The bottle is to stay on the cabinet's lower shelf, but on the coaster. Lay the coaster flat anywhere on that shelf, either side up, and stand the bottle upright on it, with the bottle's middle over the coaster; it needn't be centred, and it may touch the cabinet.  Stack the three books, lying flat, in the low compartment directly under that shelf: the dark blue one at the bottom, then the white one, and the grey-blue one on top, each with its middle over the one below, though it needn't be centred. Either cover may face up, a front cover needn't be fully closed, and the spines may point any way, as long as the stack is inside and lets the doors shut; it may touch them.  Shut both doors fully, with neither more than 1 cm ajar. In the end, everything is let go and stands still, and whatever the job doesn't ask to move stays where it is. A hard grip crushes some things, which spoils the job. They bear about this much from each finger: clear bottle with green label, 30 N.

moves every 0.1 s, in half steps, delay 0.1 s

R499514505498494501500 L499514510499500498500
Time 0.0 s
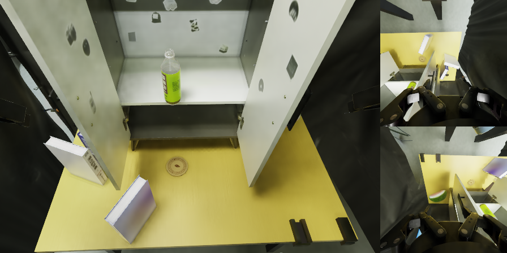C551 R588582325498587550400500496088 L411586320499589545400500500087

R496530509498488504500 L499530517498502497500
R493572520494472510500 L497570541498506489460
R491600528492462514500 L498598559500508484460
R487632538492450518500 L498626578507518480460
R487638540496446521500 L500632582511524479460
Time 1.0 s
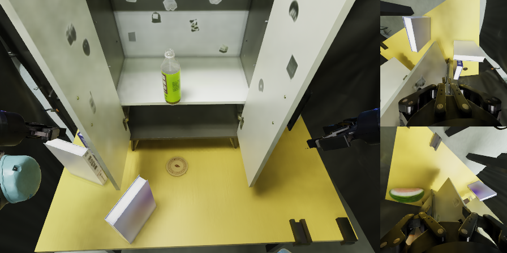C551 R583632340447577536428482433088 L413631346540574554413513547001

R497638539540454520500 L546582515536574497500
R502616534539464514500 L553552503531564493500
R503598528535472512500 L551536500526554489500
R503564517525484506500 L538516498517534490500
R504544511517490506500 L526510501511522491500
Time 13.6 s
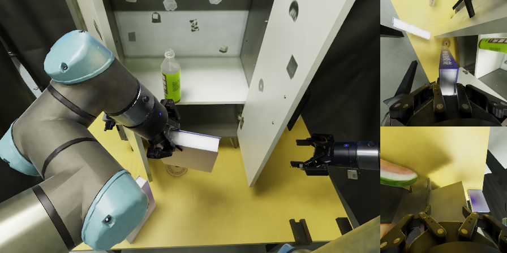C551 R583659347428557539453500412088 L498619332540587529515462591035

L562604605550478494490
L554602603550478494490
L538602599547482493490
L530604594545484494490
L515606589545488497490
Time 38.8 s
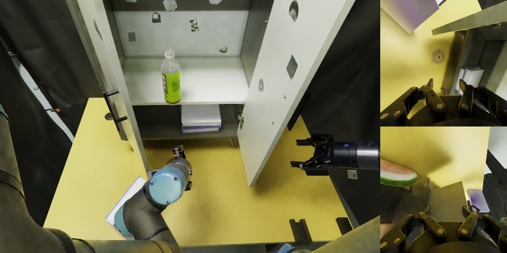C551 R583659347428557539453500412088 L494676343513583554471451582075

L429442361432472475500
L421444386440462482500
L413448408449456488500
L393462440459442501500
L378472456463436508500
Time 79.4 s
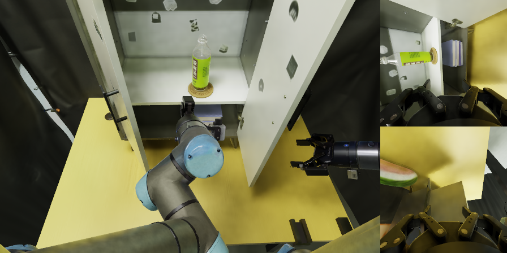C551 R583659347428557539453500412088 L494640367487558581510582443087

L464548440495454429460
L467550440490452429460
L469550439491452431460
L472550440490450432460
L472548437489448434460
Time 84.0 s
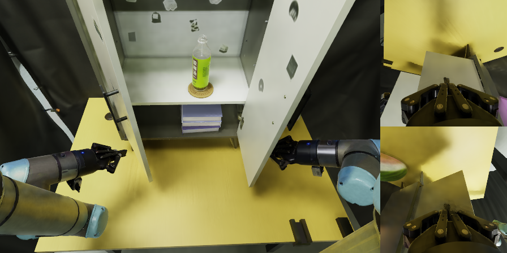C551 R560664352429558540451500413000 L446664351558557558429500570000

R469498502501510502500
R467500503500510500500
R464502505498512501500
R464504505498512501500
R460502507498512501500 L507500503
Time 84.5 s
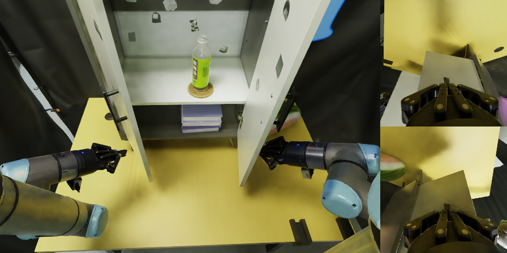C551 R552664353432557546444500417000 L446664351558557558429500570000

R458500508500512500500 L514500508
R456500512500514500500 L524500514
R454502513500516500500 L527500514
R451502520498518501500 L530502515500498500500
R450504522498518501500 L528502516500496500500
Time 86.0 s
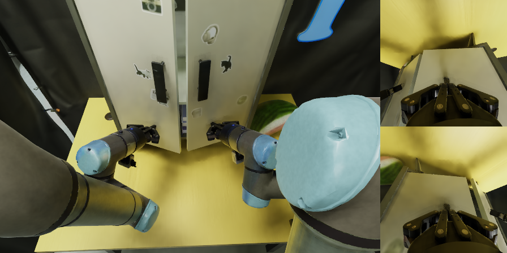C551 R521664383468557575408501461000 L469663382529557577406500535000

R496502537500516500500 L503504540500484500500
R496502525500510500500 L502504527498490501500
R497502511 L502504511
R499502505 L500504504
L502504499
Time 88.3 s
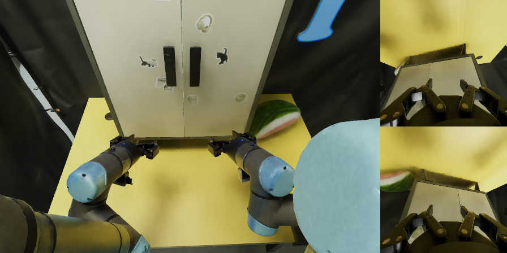C551 R528659364474557578405500468088 L463659362522557579404500527087

hold
hold
hold
hold
hold
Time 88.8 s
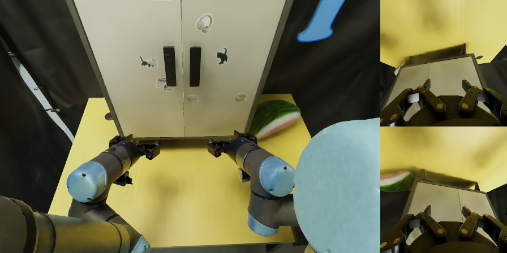C551 R528659364474557578405500468088 L463659362522557579404500527087

hold
hold
hold
hold
hold
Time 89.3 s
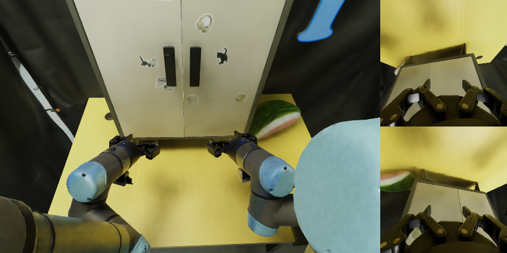C551 R528659364474557578405500468088 L463659362522557579404500527087

hold
hold
hold
hold
hold
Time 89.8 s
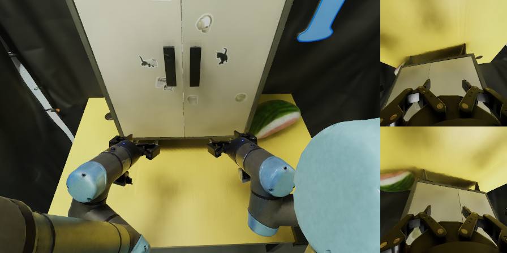C551 R528659364474557578405500468088 L463659362522557579404500527087

done
